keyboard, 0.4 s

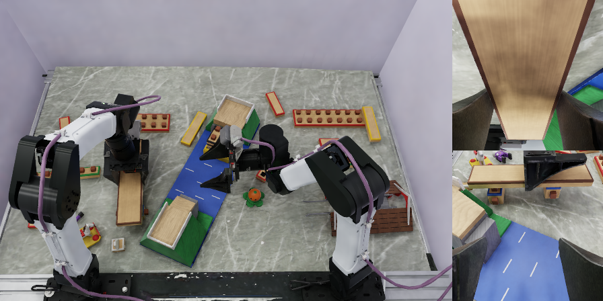R -32 860 467, -99 8 -5, -5 0 100, 78. L -232 922 469, 3 100 1, 100 -3 9, 64. Camera 974, 3 85 52, 100 -3 0

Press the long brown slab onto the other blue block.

L> d1 x40
